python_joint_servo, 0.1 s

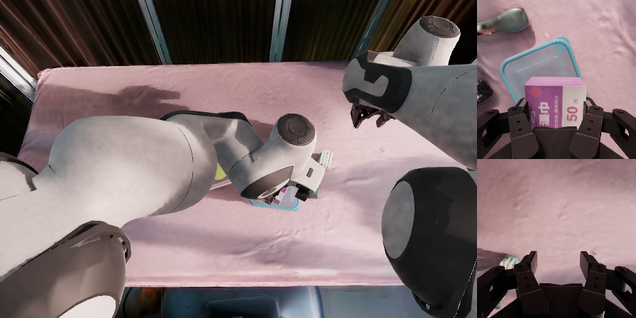R joints -2 24 -11 -113 6 135 -65, 595 -389 114, -1 0 -100, 5 -100 0, 54. L joints -16 28 -25 -121 21 145 16, 425 -135 49, 0 1 -100, -89 46 0, 56. Camera 164 -43 846, 40 1 -92, 1 -100 -1
right.servo_j([-0.040, 0.414, -0.194, -1.971, 0.107, 2.364, -1.138])
right.gripper.move(0.054)
left.servo_j([-0.287, 0.495, -0.434, -2.115, 0.358, 2.533, 0.287])
left.gripper.move(0.056)

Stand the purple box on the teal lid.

right.servo_j([-0.037, 0.410, -0.195, -1.980, 0.106, 2.372, -1.134])
left.servo_j([-0.300, 0.534, -0.417, -2.083, 0.375, 2.541, 0.279])
